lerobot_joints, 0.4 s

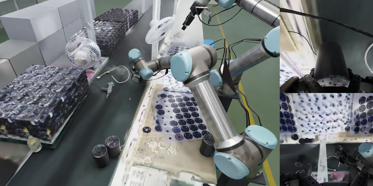R joints 45 -126 111 -96 -70 -41, 378 -368 413, 48 1 -88, 1 100 1, 88. L joints 47 -41 71 -146 -119 45, 622 -276 77, -6 -61 -79, 100 -9 0, 73. Camera 369 888 812, 19 -77 -61, -97 -24 0
{"right_j1.pos": 45.0, "right_j2.pos": -126.0, "right_j3.pos": 110.9, "right_j4.pos": -95.8, "right_j5.pos": -69.9, "right_j6.pos": -40.6, "right_grip.pos": 100, "left_j1.pos": 46.7, "left_j2.pos": -40.6, "left_j3.pos": 71.0, "left_j4.pos": -145.7, "left_j5.pos": -119.0, "left_j6.pos": 45.2, "left_grip.pos": 84}

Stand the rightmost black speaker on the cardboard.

{"right_j1.pos": 45.0, "right_j2.pos": -126.0, "right_j3.pos": 110.9, "right_j4.pos": -95.8, "right_j5.pos": -69.9, "right_j6.pos": -40.6, "right_grip.pos": 100, "left_j1.pos": 46.7, "left_j2.pos": -41.6, "left_j3.pos": 70.6, "left_j4.pos": -144.7, "left_j5.pos": -119.0, "left_j6.pos": 45.2, "left_grip.pos": 67}
